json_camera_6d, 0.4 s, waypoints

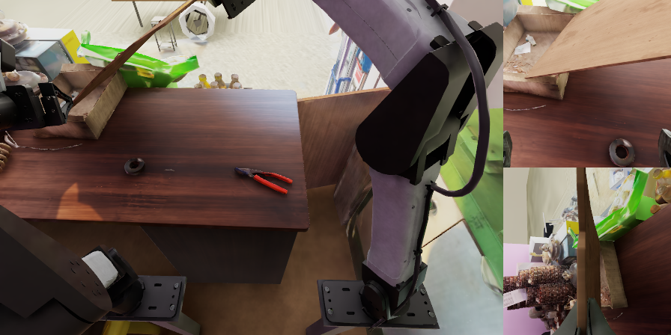R -86 -333 468, -57 -28 77, 47 65 59, 4. L -394 -119 459, -9 -35 93, 99 -10 6, 97. Camera 543, -1 -62 -79
{"right": {"position": [-0.086, -0.333, 0.468], "rotation": [0.668, -0.703, 0.243, 0.472, 0.653, 0.592], "gripper": 0.004}, "left": {"position": [-0.394, -0.119, 0.459], "rotation": [-0.072, -0.930, -0.361, 0.993, -0.101, 0.063], "gripper": 0.097}}

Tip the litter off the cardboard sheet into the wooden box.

{"right": {"position": [-0.013, -0.315, 0.478], "rotation": [0.659, -0.688, 0.303, 0.367, 0.646, 0.669], "gripper": 0.000}, "left": {"position": [-0.394, -0.119, 0.459], "rotation": [-0.072, -0.930, -0.361, 0.993, -0.101, 0.062], "gripper": 0.098}}
